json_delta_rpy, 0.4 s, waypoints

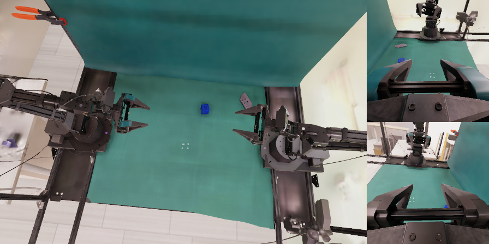R 24 -196 272, 10 99 -13, 99 -8 15, 61. L 11 163 272, 4 -98 -19, -100 -4 1, 61. Camera -301 -4 1026, 37 2 -93, 10 -99 2

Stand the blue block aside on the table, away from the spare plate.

{"right": {"position": {"x": 90.3, "y": -44.3, "z": -64.9}, "rotation": {"roll": -19.3, "pitch": 4.6, "yaw": -23.5}}, "left": {"position": {"x": 56.3, "y": -76.7, "z": -36.8}, "rotation": {"roll": 25.8, "pitch": -0.2, "yaw": 7.4}}}
